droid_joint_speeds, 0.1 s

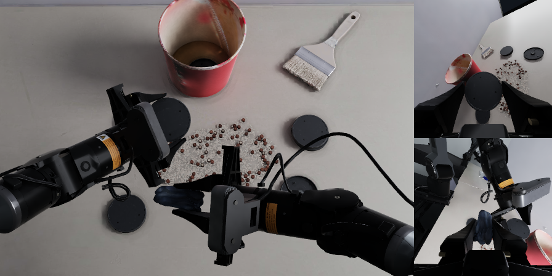R joints 46 77 -32 -63 -30 23, 176 31 215, 23 89 -38, 92 -7 38, 30. L joints -31 84 -37 47 -18 -4, 315 60 189, 61 -63 -48, -78 -37 -51, 73. Camera -2 -8 850, 40 1 -92, 0 -100 -1

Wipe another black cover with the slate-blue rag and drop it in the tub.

[0.00, -0.06, 0.06, 0.28, -0.13, 0.05, 1.00, 0.00, 0.28, -0.38, -0.33, 0.17, 0.03, 0.67]
